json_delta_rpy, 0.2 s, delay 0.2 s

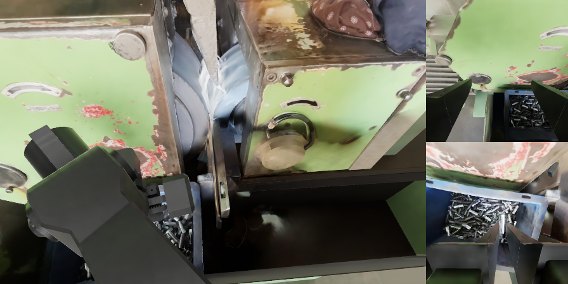R 349 11 232, 37 0 -93, 16 -99 6, 7. L 354 250 411, 78 -1 -63, -1 -100 1, 86. Camera 179 -101 640, 60 -5 -80, -8 -100 0

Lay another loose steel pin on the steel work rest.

{"right": {"position": {"x": 28.2, "y": -56.4, "z": 10.5}, "rotation": {"roll": -4.4, "pitch": -1.9, "yaw": -3.7}, "grip": 0.00}}
